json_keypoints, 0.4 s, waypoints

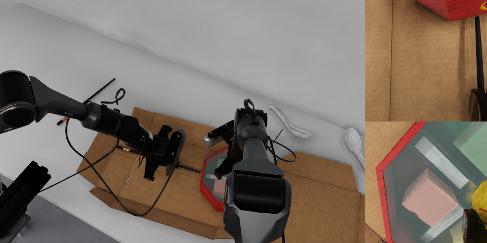R 337 -172 62, 0 1 -100, 88 -47 -1, 24. L 310 -5 31, 31 -44 -84, -95 -13 -28, 4. Camera -201 -297 984, 54 28 -79, 46 -89 0
{"right": {"points": [337.8, -172.9, 182.2, 318.0, -161.3, 62.4, 356.6, -182.1, 62.0]}, "left": {"points": [273.3, 47.7, 132.2, 298.7, -6.7, 27.5, 321.9, -3.4, 34.3]}}

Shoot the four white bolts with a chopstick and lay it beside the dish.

{"right": {"points": [337.4, -179.4, 182.2, 324.9, -170.6, 62.3, 349.0, -188.4, 62.2]}, "left": {"points": [273.9, 40.2, 132.9, 301.1, -13.9, 28.8, 320.2, -11.2, 34.3]}}
